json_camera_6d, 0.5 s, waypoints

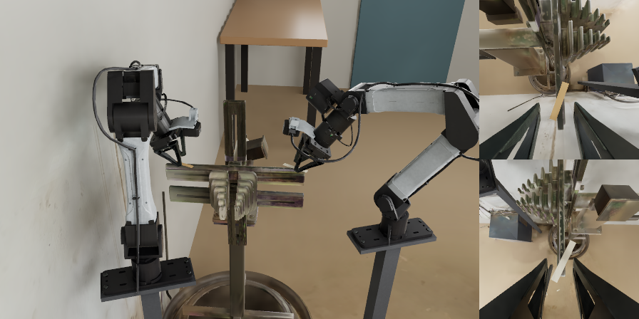R 156 10 1274, -57 67 47, 8 -53 84, 40. L -162 -9 1307, 42 79 45, -12 54 -83, 49. Camera 1763, 0 -86 -51
{"right": {"position": [0.156, 0.010, 1.274], "rotation": [-0.817, -0.518, -0.254, 0.076, -0.533, 0.843], "gripper": 0.040}, "left": {"position": [-0.162, -0.009, 1.307], "rotation": [0.899, -0.296, -0.322, -0.120, 0.541, -0.832], "gripper": 0.049}}

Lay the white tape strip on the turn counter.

{"right": {"position": [0.150, 0.018, 1.284], "rotation": [-0.819, -0.524, -0.236, 0.103, -0.539, 0.836], "gripper": 0.039}, "left": {"position": [-0.156, 0.008, 1.310], "rotation": [0.903, -0.314, -0.293, -0.092, 0.525, -0.846], "gripper": 0.048}}
